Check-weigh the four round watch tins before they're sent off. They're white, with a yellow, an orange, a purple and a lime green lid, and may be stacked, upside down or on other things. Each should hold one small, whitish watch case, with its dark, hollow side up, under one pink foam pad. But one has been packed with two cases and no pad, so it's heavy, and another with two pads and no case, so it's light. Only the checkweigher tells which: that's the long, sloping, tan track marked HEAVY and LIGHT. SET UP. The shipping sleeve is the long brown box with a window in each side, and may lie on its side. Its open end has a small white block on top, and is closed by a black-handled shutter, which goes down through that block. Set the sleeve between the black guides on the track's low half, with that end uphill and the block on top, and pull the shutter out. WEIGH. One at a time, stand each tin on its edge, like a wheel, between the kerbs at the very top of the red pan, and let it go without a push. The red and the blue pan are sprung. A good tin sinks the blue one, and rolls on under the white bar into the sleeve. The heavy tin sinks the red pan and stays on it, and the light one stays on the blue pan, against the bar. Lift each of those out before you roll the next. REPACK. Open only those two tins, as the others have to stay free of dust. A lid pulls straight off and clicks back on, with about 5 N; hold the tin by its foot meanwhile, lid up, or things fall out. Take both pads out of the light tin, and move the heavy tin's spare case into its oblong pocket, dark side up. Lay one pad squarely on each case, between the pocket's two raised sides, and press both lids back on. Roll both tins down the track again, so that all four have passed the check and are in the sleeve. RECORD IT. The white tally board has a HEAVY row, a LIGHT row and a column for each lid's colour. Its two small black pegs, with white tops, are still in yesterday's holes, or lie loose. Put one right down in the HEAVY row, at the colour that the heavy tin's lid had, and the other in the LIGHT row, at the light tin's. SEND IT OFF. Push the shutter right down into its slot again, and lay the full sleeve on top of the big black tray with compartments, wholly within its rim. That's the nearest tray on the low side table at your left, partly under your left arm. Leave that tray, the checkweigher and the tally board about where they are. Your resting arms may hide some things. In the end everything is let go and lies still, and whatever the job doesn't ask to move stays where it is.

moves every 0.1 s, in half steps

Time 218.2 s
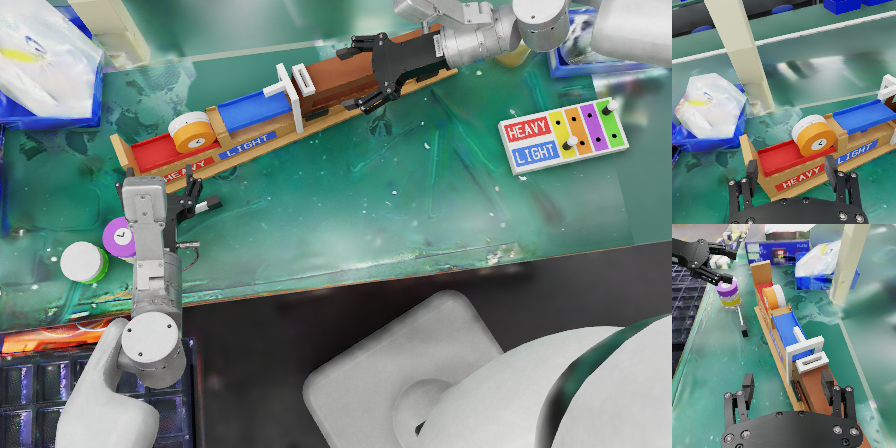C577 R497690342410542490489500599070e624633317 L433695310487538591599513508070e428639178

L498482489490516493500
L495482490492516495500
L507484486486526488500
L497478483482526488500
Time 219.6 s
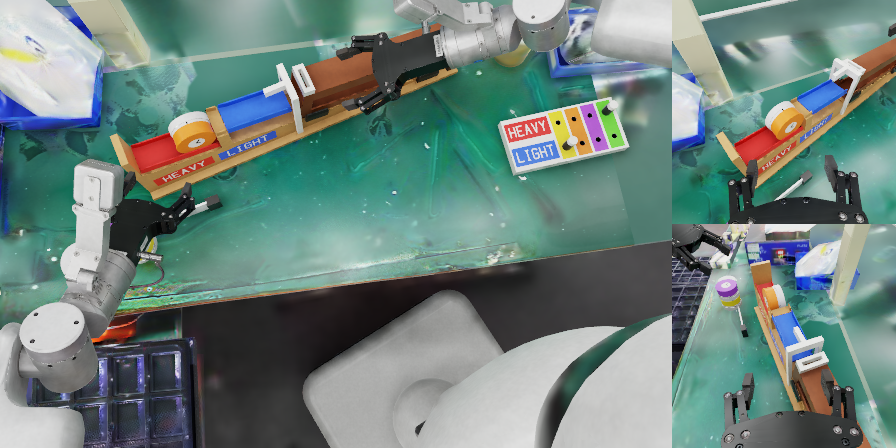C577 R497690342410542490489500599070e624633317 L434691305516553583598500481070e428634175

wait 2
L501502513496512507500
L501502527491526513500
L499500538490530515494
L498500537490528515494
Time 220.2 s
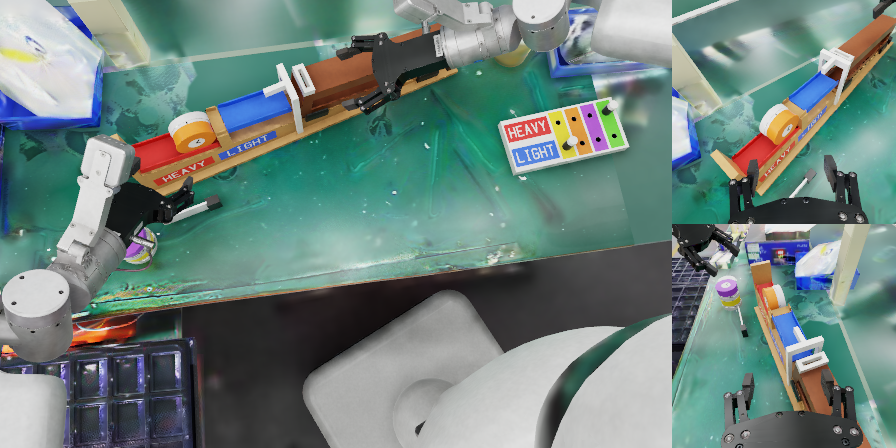C577 R497690342410542490489500599070e624633317 L435692309525560576593507464067e427633183

L499502535490530515500
L499506535490530515500
L499506535490530515500
L500506533488530514500
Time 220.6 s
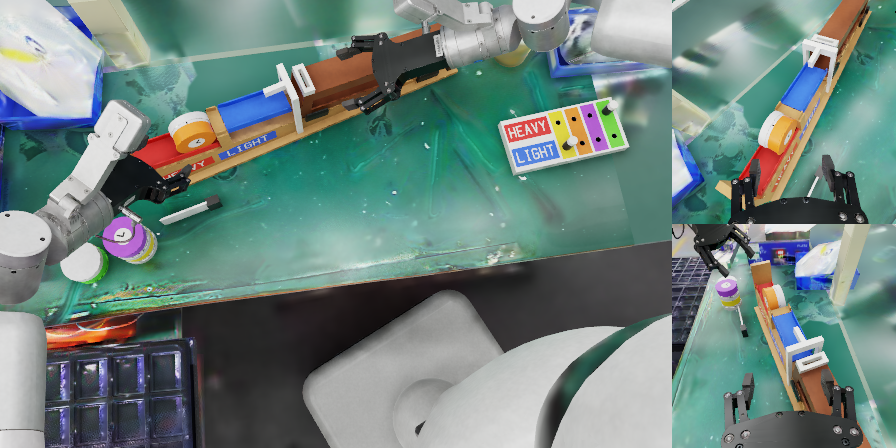C577 R497690342410542490489500599070e624633317 L435693316535568564581513443064e426632197

L499506535488528514500
L499508535490528515500
L500510533490530515500e517502583
L500512533490530515500e523504585
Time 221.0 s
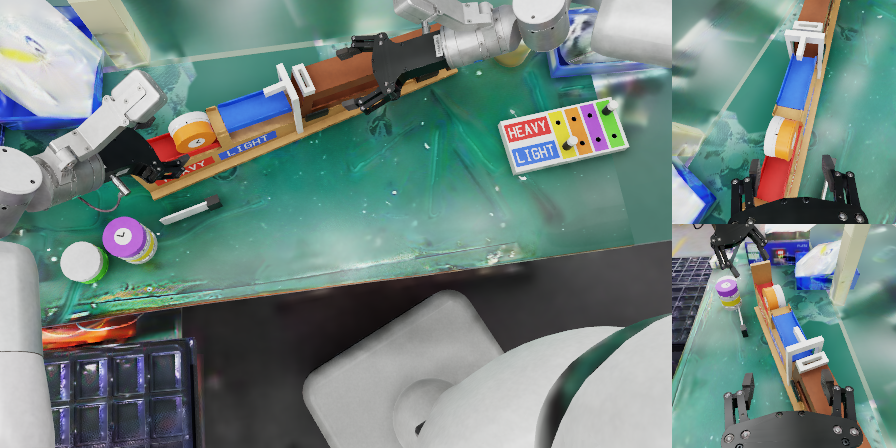C577 R497690342410542490489500599070e624633317 L435694322540577551565516426064e428630213

L504508524496516507500
L503512517495514508500
L498516513492518509500
L504512519492520509500
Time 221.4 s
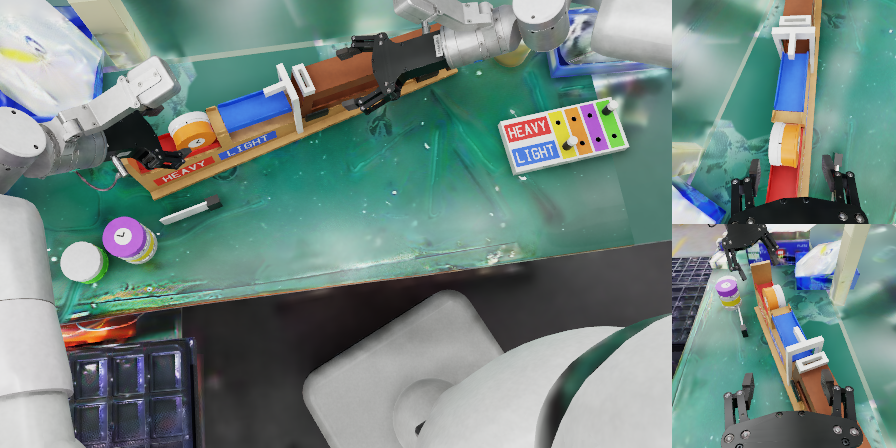C577 R497690342410542490489500599070e624633317 L436696325541581542554515417064e432631224

L500508512496510507500
L502508508497508505500
L499512504497510505500
L505516508496512507500
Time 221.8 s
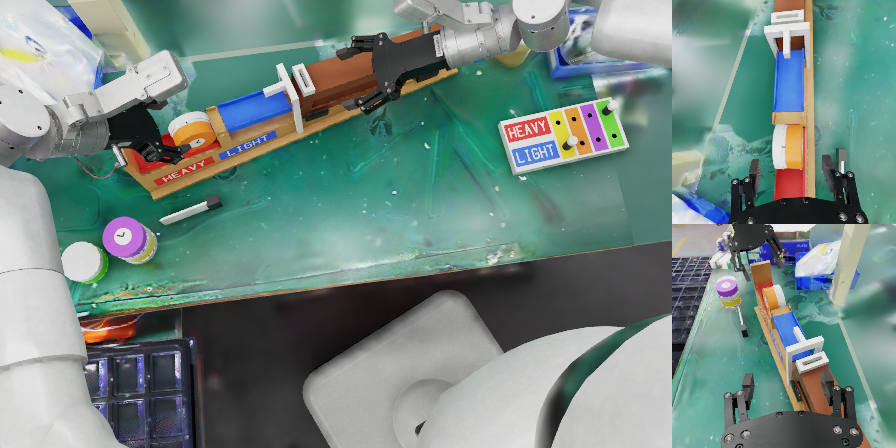C577 R497690342410542490489500599070e624633317 L436697327541583537546516413064e436631230

L501518506496512507500
L504516505494512506500e525494538
L501512503495506504500e517492525
L496504502
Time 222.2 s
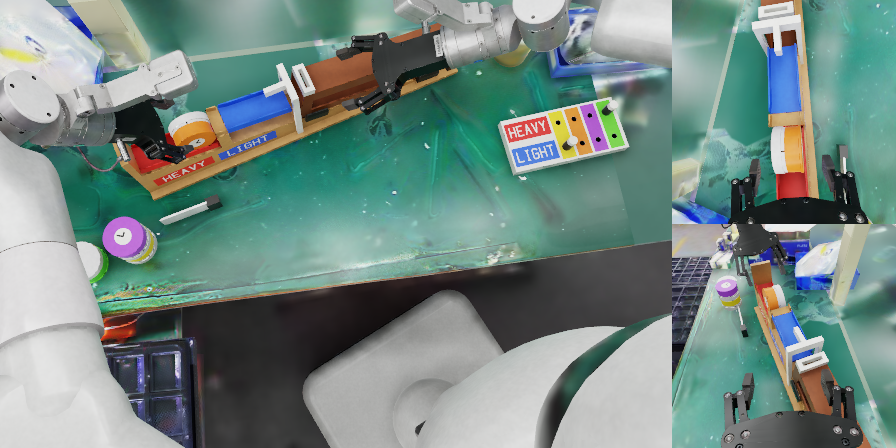C577 R497690342410542490489500599070e624633317 L437700328541586532540514410064e439630236

hold
hold
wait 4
L504514501
L508530503
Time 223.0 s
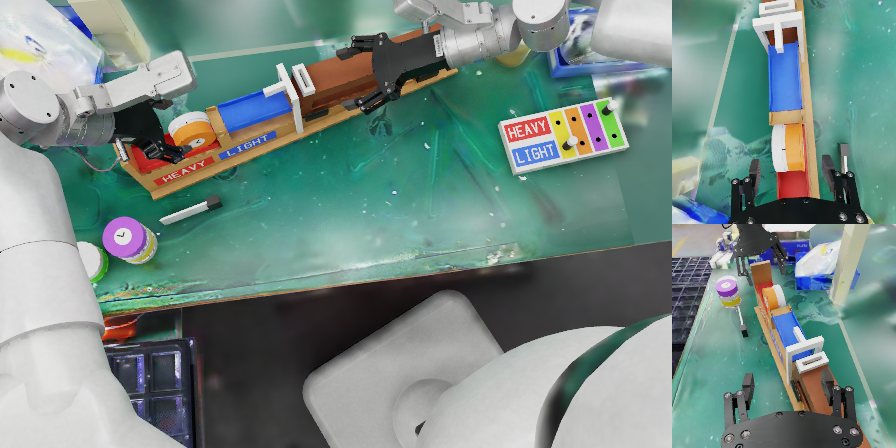C577 R497690342410542490489500599070e624633317 L436701328540586532540515410064e439631236

L511540505
L509540504
L505530503
L503524502
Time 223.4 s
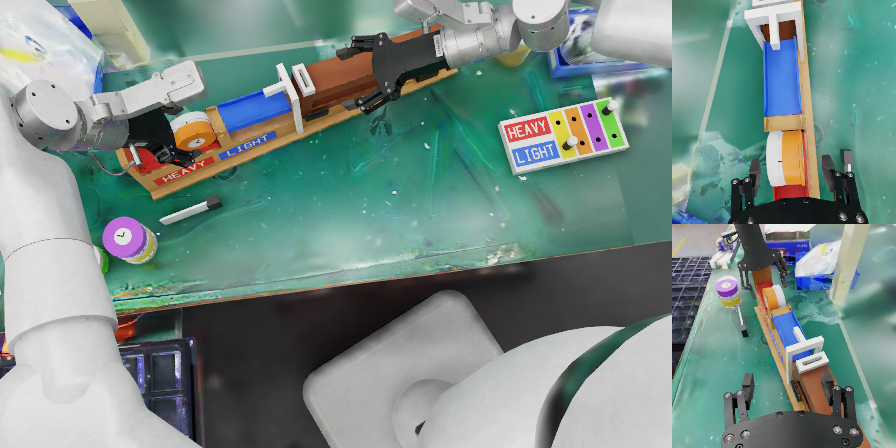C577 R497690342410542490489500599070e624633317 L438707329541586532540514410064e441634238

L502522504
L503522502
L503518502
L503516502
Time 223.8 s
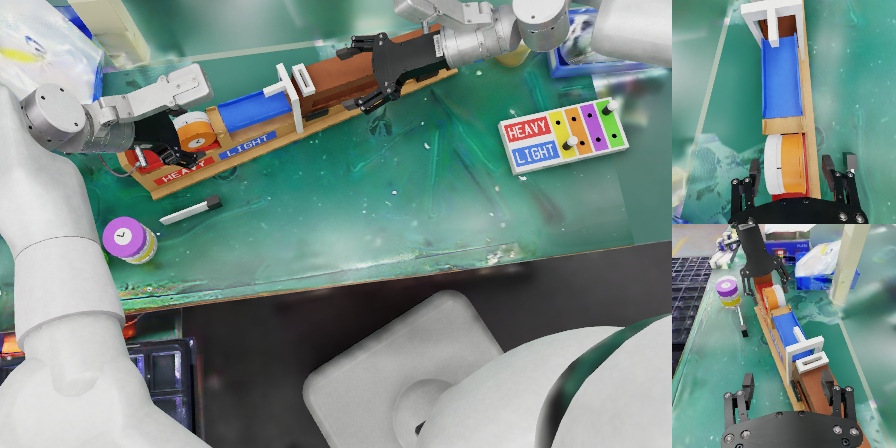C577 R497690342410542490489500599070e624633317 L439710330541586532540514410064e441635239

L502514501
L502514501
L501514503
L502510501500500500460e506496506
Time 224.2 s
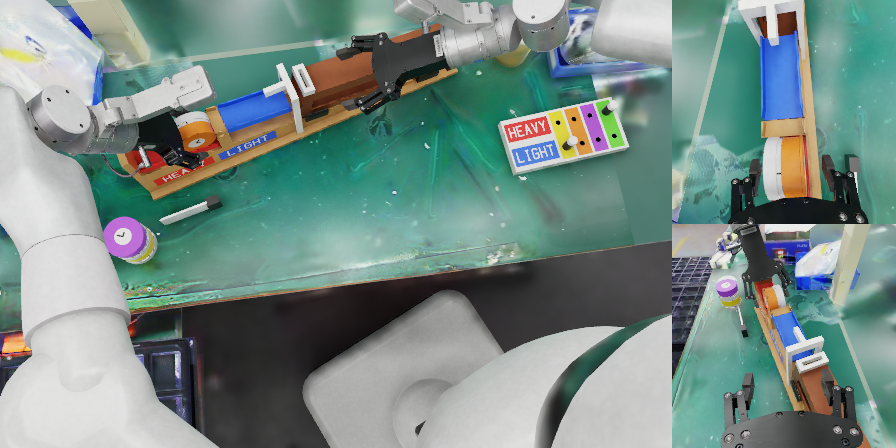C577 R497690342410542490489500599070e624633317 L440712330541586532540514410059e442636239

L500506500500500500460e502492504
L496502499501500503470
L498502496500500500488
L499502497500500500488
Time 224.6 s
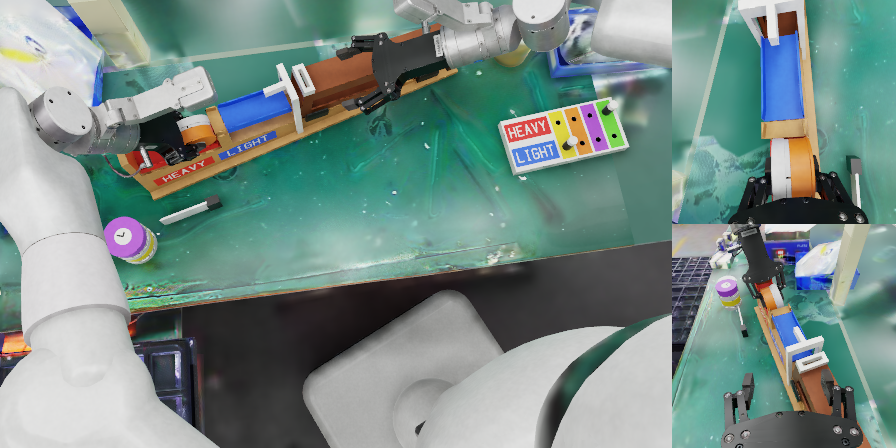C577 R497690342410542490489500599070e624633317 L440713331541586532540515410036e442635240

L498502499500500500488
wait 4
R493512478511498512500 L498494499
R486524460521494523500 L498484499
R487542439521492523500 L497468498
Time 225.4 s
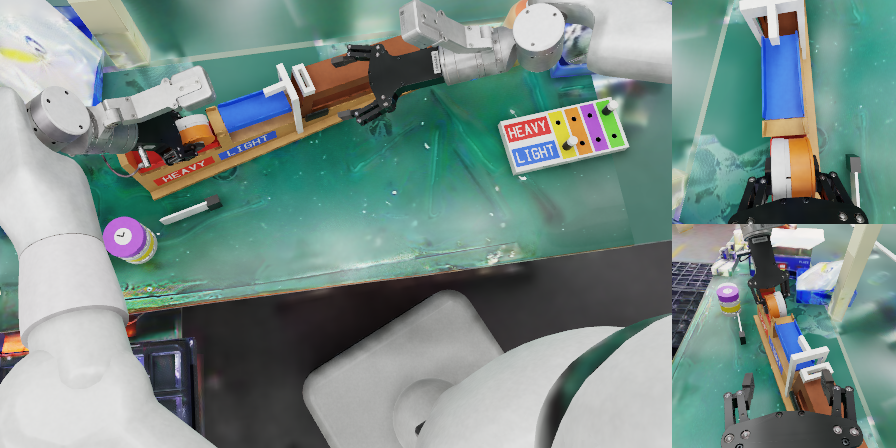C577 R495692338406532492487487598070e624636316 L439711330540586532540515410036e442634239

R486544438521494523500 L497458498
R483542431521492523500 L497446498
R483544431521492523500 L497440498
R480542432521492523500 L505438489494492487490
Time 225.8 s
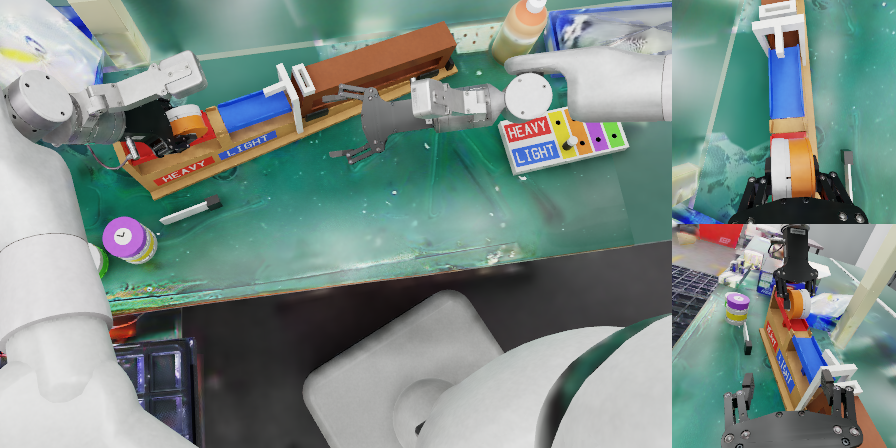C577 R491698326402516492487467594070e621643317 L439701329542585532542513410036e440630237

R479542434521492523500 L514440483489484476490
R476540434522492524500e467564495 L529466474490482472490
R476540434521492523500e465570491 L541488467490482472490
R476536434520494525500 L546506459488482471490
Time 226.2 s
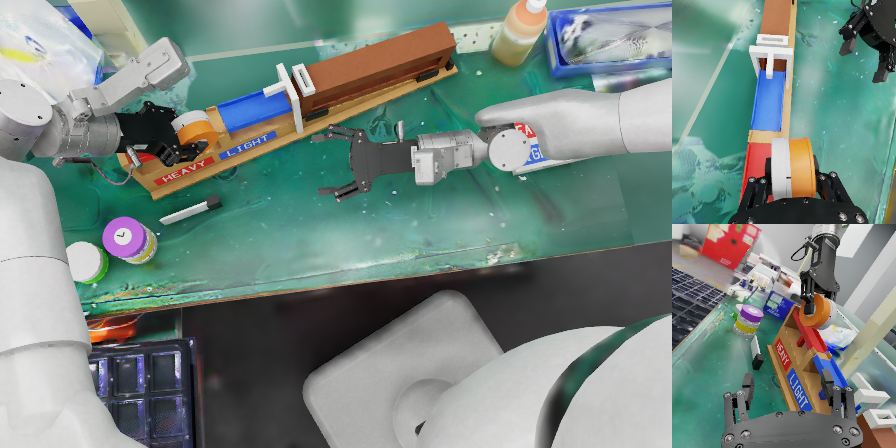C577 R487705314401500488490448585070e614655316 L445696323554579530554495416036e436629231

R473534435520492525500 L548508460490482472490
R465524437520492525500 L547506457490482472490
R457514441522494524500 L547502457489482469490
R472506463512496515500 L547502457488482471490e479504448
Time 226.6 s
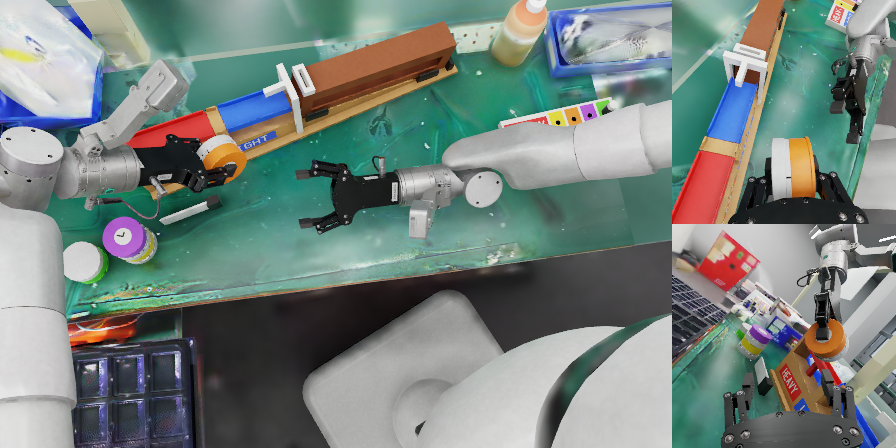C577 R481708303403485482496434575070e605665313 L455698314566568532562476425036e431631220

R488504485 L546502456490482472490e482504447
L544506455489482473490
L543510456487480472490
L542514461489484473490
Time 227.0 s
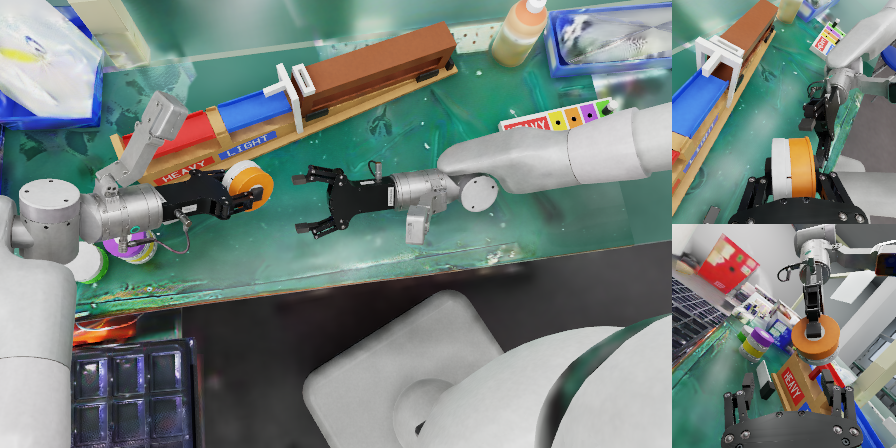C577 R480709302403485482497434575070e604667313 L465700305573557536564457436036e427633210

L534514467491486477490
L526512474493488481490
L514506485497494491490
L511504490498494492490
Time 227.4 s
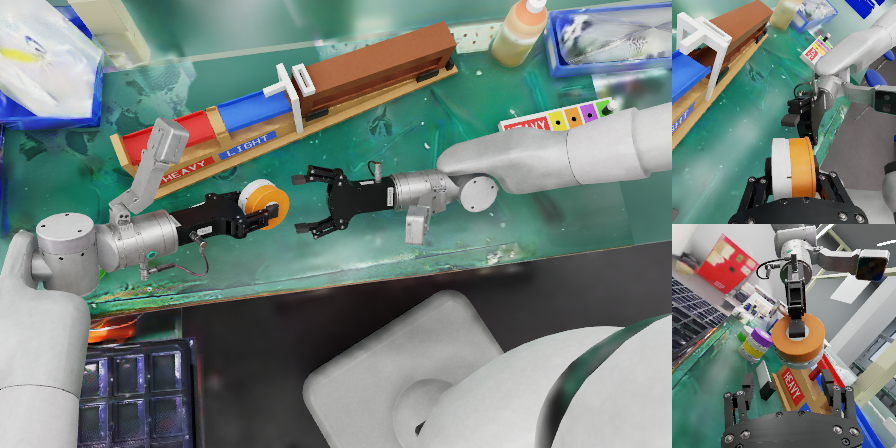C577 R480709302403484482497434575070e604667313 L469702300577551539563448443036e427636204

L513502492497494491490
L512506489497494491490
L512504493497494493490
L510504492497496493490
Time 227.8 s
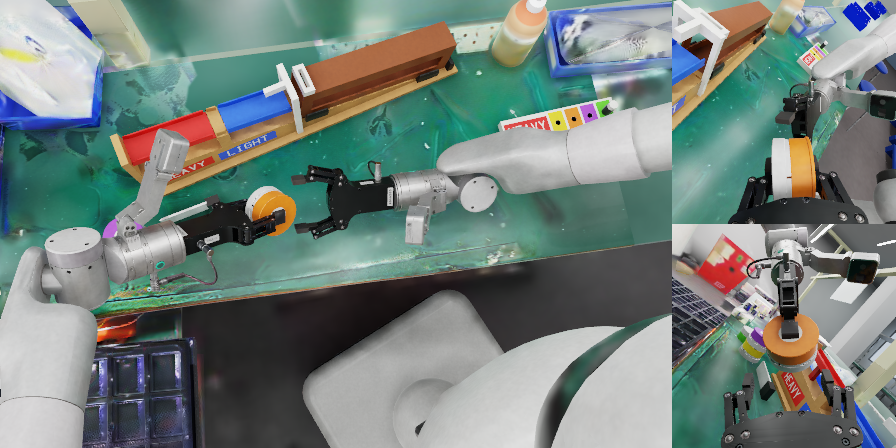C577 R480709302403484482497434575070e604667313 L472704298578548540562443447036e426637201

L510502492497496493490
L509502494497496493490
L508502495499496494490
L504500498e500510488
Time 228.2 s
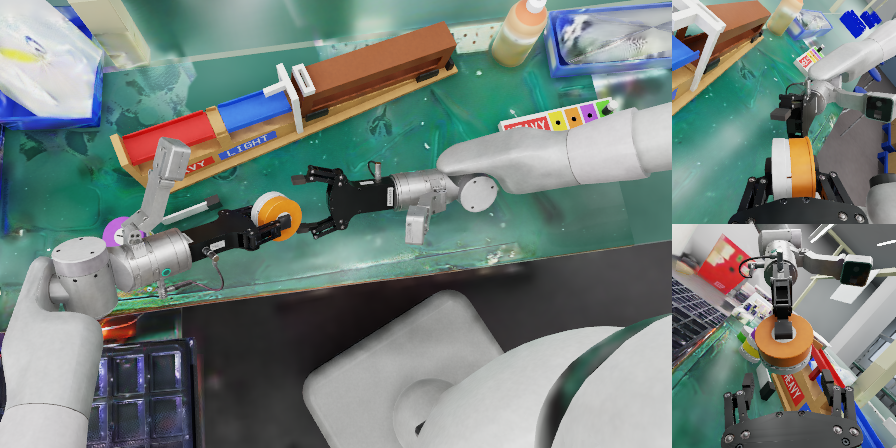C577 R480709302403484482497434575070e604667313 L473704297579545541561439449036e426638200

hold
L501496503
L501496503
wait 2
R493496493
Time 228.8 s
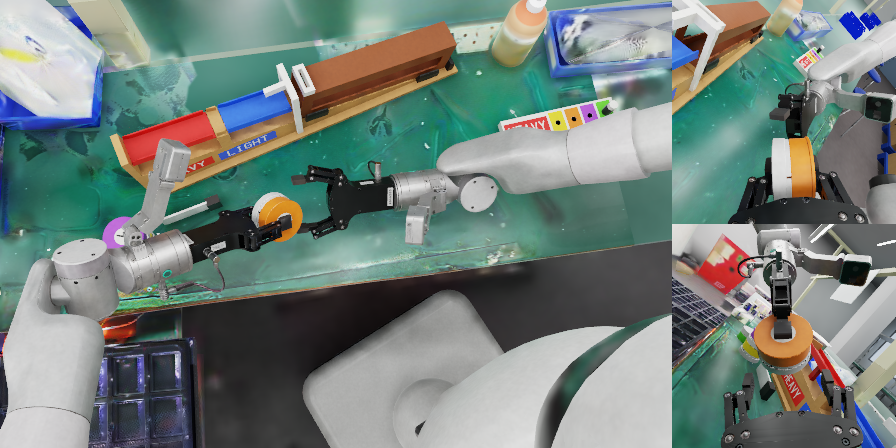C577 R480709302403484482497434575070e604667313 L474704297579545542561439449036e426639199

R483490486
R476486482
R477484485
R480486490
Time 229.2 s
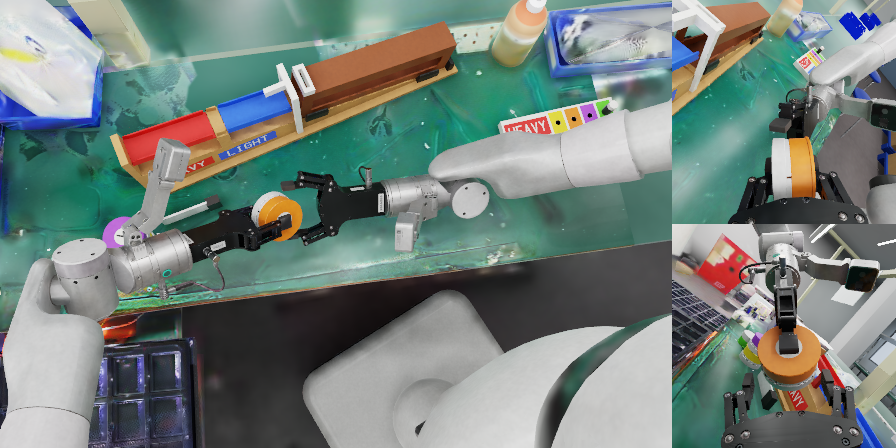C577 R476707299403485482497434575070e602667313 L474704297579545542561439449036e426639199

R484488492
R486490493
R487490494
R491492496
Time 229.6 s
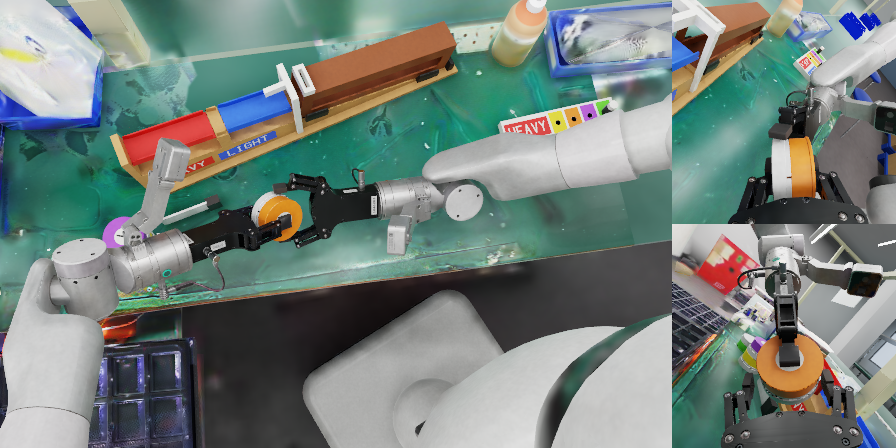C577 R473705298403484482497434575070e601667313 L474704297579545542561439449036e426639199

R492492495
R490492493
R492494495500500500480
R496496499500500500480
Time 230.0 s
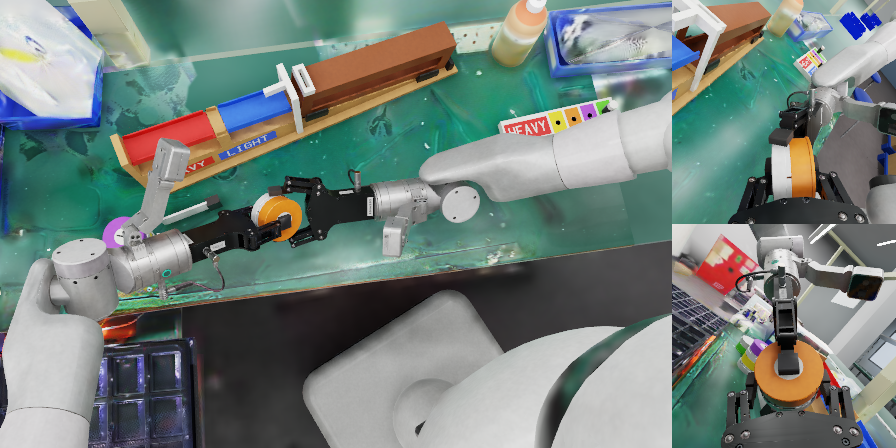C577 R472704297403484483497435576063e600667313 L473704297579545542561439450036e426639199

R498498499500500500487
R499498497500500500490
R499498497500500500490
R499498497500500500490
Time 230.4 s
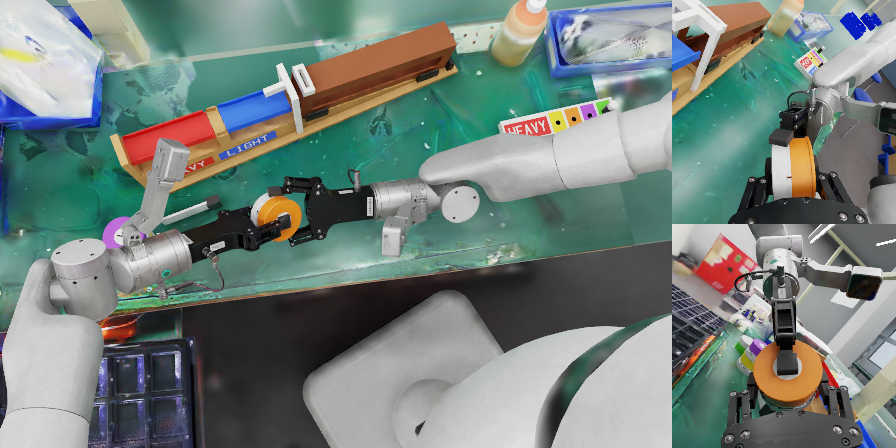C577 R472704297403484483497435576061e600667313 L473704297579545542561439450036e426639199

hold
hold
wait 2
L500500500500500500517
L500500500500500500517
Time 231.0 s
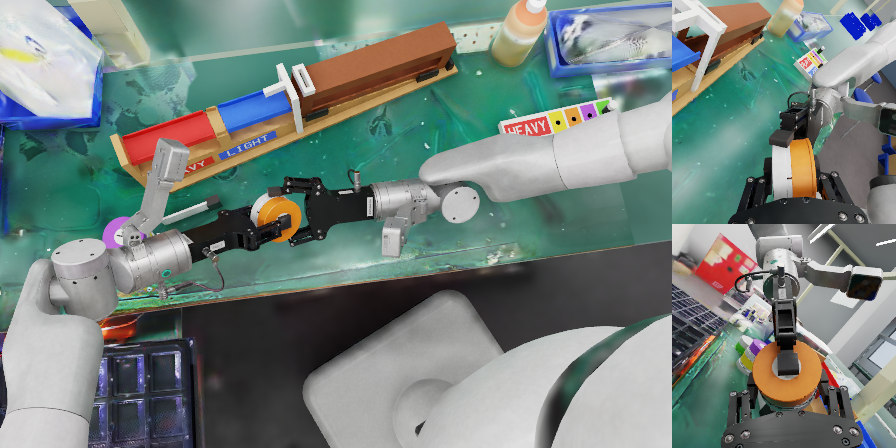C577 R472704297403484483497435576061e600667313 L473704297579545542561439450043e426639199

L500500500500500500514
hold
hold
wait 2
L487494491
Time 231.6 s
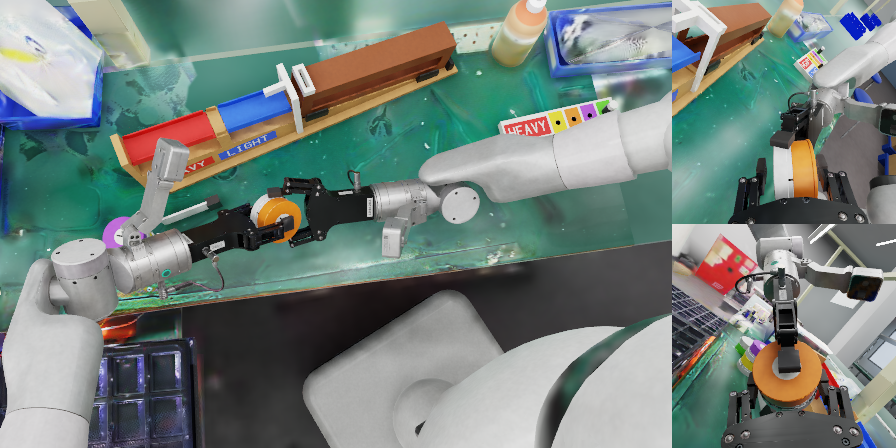C577 R472704297403484483497435576061e600667313 L473704297579544542561439449052e426639199

L472486484
L453478477
L444474476
R500518500490500489490 L448488478509508508500
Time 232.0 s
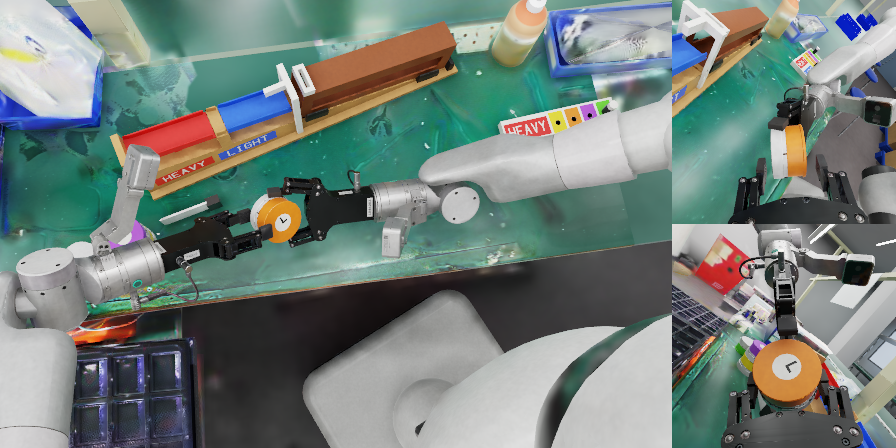C577 R472705297403485483496436577061e600667313 L465699292580544541560440447052e426637196

R500534500481500478490 L457502482516518515500
R501538498479500474490 L472522491518522516519
R502536501479500474490 L484536502520524518519
R503536499477500473490 L493546503517524518512
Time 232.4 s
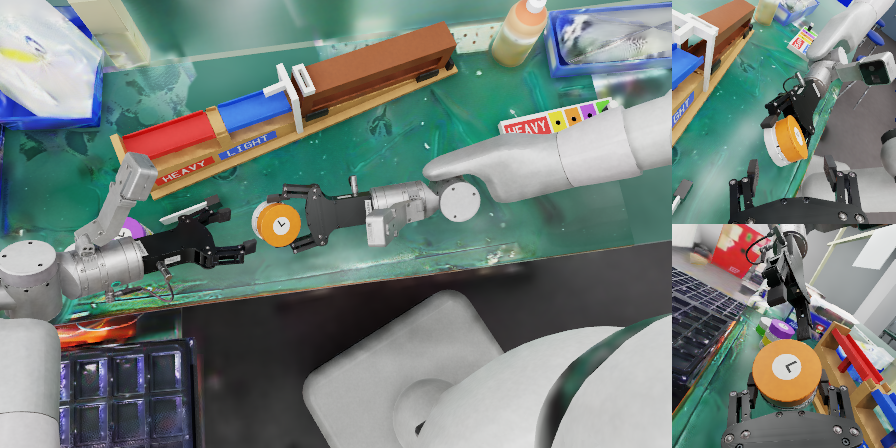C577 R471713297401501484485451586061e601665315 L460703291580549535557457430069e426638200

R503536499477502473490 L498546503517524518500
R501534498479500474490 L502544504518524516500
R501536498479500474490 L504546505518524516500
R501536503479502474490 L507546504518524516500
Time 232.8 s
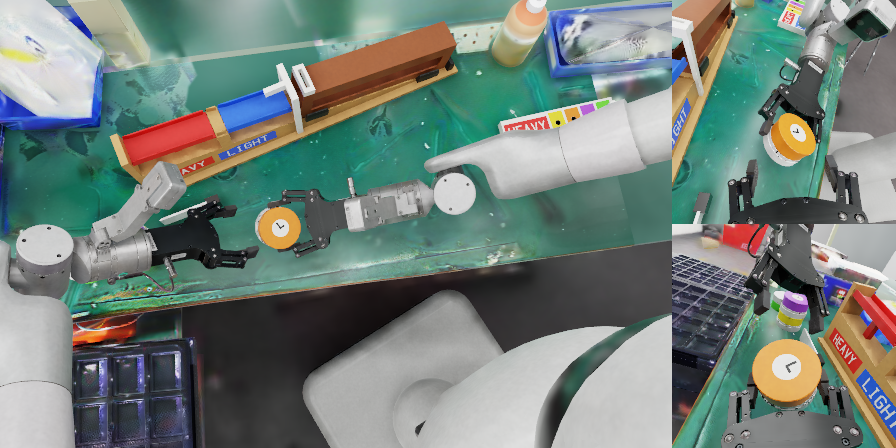C577 R472721297403518483478470593061e601663316 L460711293579554528547475415070e428640207

R502536501479500474490 L508546505518524516500
R501534498479500474490 L511544505517524518500
R498532499480500475490e497504498 L512542503515522517500
R497518501488500485490e499508497 L508526503511512509500
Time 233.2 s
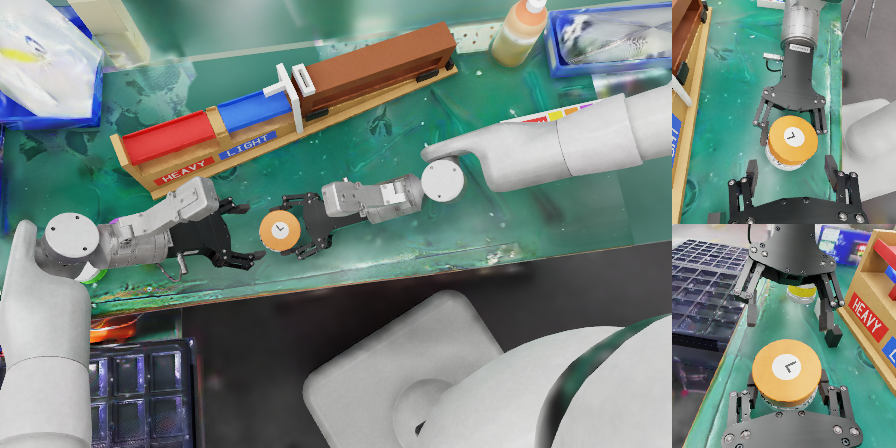C577 R472727297408532479474487596061e600662316 L463718294577560523535491407070e429642212

R499518502489502488490 L509522501509510508500
R502524497485500486490 L511522502510514511500
R500520500487500487490 L516520501509514508500
R499514502490502489490 L511516502507510507500
